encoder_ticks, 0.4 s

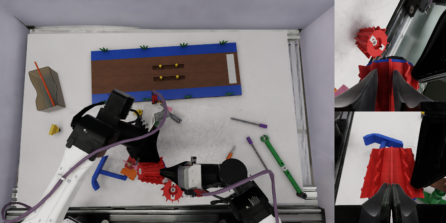R joints 32 73 50 4 -56 -15, 220 -2 242, 0 98 -17, 100 0 0, 3. L joints -27 111 108 -74 51 3, 265 21 220, -25 -75 -61, -49 -45 75, 14. Camera 310 -6 841, 13 -1 -99, 0 -100 1
2414,2877,2622,2093,1408,1881,3,1736,3314,3274,1208,2634,2082,14

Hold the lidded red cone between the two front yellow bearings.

2414,2877,2622,2092,1408,1881,0,1736,3288,3255,1226,2633,2082,14
